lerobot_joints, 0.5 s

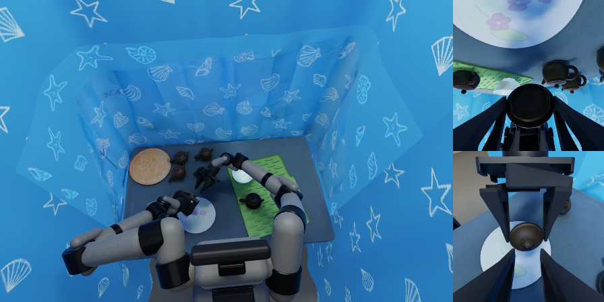R joints -37 14 -52 -70 11 -17 -87, 365 116 152, -62 62 -48, 70 72 2, 29. L joints -23 85 -60 -137 -132 -18 -6, 330 148 126, 49 -44 -75, 67 74 0, 53. Camera -96 5 1268, 51 -2 -86, -7 -100 -2
{"right_j1.pos": -36.7, "right_j2.pos": 14.4, "right_j3.pos": -52.0, "right_j4.pos": -70.2, "right_j5.pos": 11.4, "right_j6.pos": -16.6, "right_j7.pos": -86.6, "right_grip.pos": 32, "left_j1.pos": -22.7, "left_j2.pos": 85.4, "left_j3.pos": -59.8, "left_j4.pos": -137.1, "left_j5.pos": -132.1, "left_j6.pos": -17.9, "left_j7.pos": -6.4, "left_grip.pos": 59}

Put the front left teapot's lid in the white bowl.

{"right_j1.pos": -37.6, "right_j2.pos": 11.3, "right_j3.pos": -55.7, "right_j4.pos": -65.4, "right_j5.pos": 11.6, "right_j6.pos": -19.1, "right_j7.pos": -85.2, "right_grip.pos": 31, "left_j1.pos": -22.7, "left_j2.pos": 85.4, "left_j3.pos": -59.8, "left_j4.pos": -137.1, "left_j5.pos": -132.1, "left_j6.pos": -17.9, "left_j7.pos": -6.5, "left_grip.pos": 47}
